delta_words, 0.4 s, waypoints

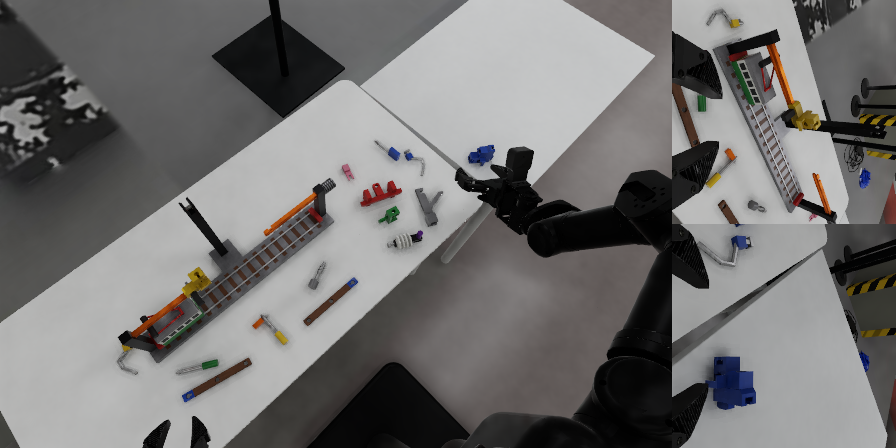R 378 986 589, -20 53 82, 98 11 16, 84. L -265 783 -43, -11 56 82, 99 -1 13, 38. Camera 1053, 0 92 39, 100 0 0

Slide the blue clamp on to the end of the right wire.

R right 50 down 24 away 48 tipaway 4 cw 4 tipright 6 L right 0 open 1
